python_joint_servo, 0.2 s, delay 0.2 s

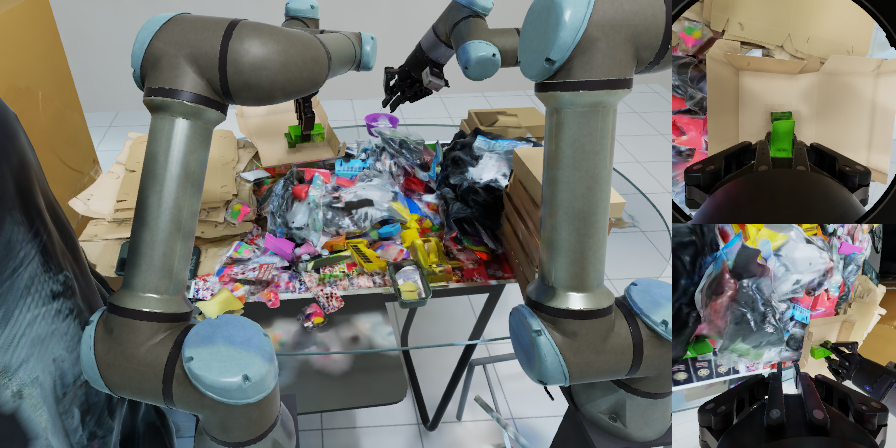R joints 90 -66 88 -133 -63 2, 712 -55 234, 32 46 -83, -13 89 44, 20. L joints 68 -51 66 -109 -88 61, 759 150 143, 7 1 -100, 99 14 7, 33. Camera -465 227 784, 79 -10 -61, -13 -99 0
right.servo_j([1.565, -1.154, 1.544, -2.326, -1.108, 0.038])
right.gripper.move(0.020)
left.servo_j([1.185, -0.885, 1.150, -1.902, -1.539, 1.058])
left.gripper.move(0.033)

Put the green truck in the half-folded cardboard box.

left.servo_j([1.187, -0.869, 1.161, -1.920, -1.541, 1.060])
left.gripper.move(0.048)
